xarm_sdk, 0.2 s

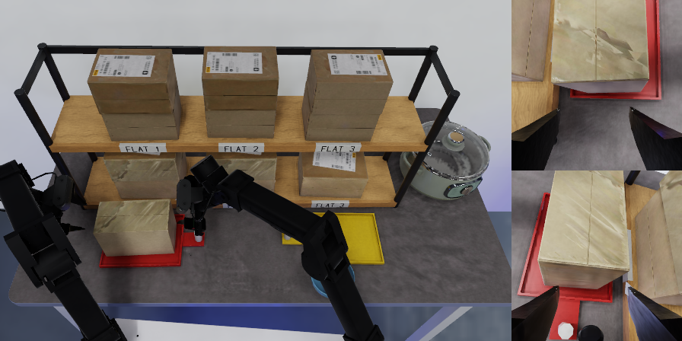R 333 171 148, 12 68 -73, 97 9 24, 65. L 307 433 148, 25 -45 -86, -97 -9 -24, 65. Camera -246 -16 1084, 61 -1 -79, 2 -100 2
right.set_servo_cartesian([333.4, 171.3, 147.7, 161.4, -39.9, 107.7])
right.set_gripper_position(610)
left.set_servo_cartesian([307.4, 432.8, 147.6, -164.6, -27.3, -91.9])
left.set_gripper_position(608)

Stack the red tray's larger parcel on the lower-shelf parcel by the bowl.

right.set_servo_cartesian([331.5, 175.1, 146.9, 161.9, -40.6, 107.7])
right.set_gripper_position(614)
left.set_servo_cartesian([304.0, 428.6, 148.1, -165.1, -29.3, -91.7])
left.set_gripper_position(618)
